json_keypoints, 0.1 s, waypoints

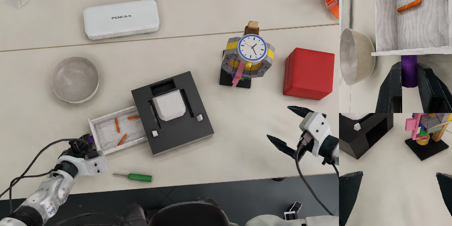R 239 -258 112, 63 63 -45, 70 -71 -1, 83. L 270 207 32, 70 -35 -62, -69 -14 -71, 16. Camera 93 22 938, 24 -3 -97, -12 -99 0
{"right": {"points": [163.4, -333.7, 166.1, 203.3, -221.8, 112.2, 275.2, -294.8, 111.0]}, "left": {"points": [186.1, 248.8, 106.4, 257.8, 204.1, 19.4, 282.7, 209.2, 44.6]}}

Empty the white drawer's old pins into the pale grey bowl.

{"right": {"points": [164.6, -335.9, 165.1, 202.8, -222.8, 112.4, 275.7, -295.0, 110.3]}, "left": {"points": [179.1, 285.4, 106.0, 256.5, 241.6, 24.8, 270.4, 244.5, 38.9]}}
